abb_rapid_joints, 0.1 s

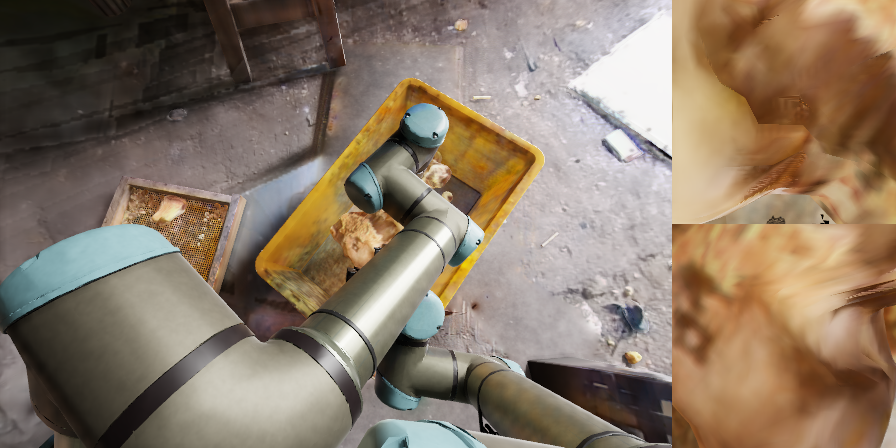R joints 85 -57 143 -192 -76 182, 437 -69 188, 29 21 -93, -5 -97 -24, 60. L joints 50 -41 79 -122 -90 -29, 618 -116 205, -9 8 -99, 19 98 6, 12. Camera 353 -44 967, 25 8 -96, 7 -100 -6
T_ROB_R: MoveAbsJ [84.6,-57.2,143.1,-192.1,-75.9,182.2], vmax, fine, tool0;
T_ROB_R: g_MoveTo 60.2;
T_ROB_L: MoveAbsJ [49.9,-41.3,79.2,-122.0,-90.2,-28.9], vmax, fine, tool0;
T_ROB_L: g_MoveTo 12.4;

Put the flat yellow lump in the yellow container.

T_ROB_R: MoveAbsJ [84.7,-56.7,143.0,-192.7,-75.9,182.3], vmax, fine, tool0;
T_ROB_R: g_MoveTo 59.6;
T_ROB_L: MoveAbsJ [49.8,-41.1,79.3,-121.7,-90.3,-29.0], vmax, fine, tool0;
T_ROB_L: g_MoveTo 4.3;
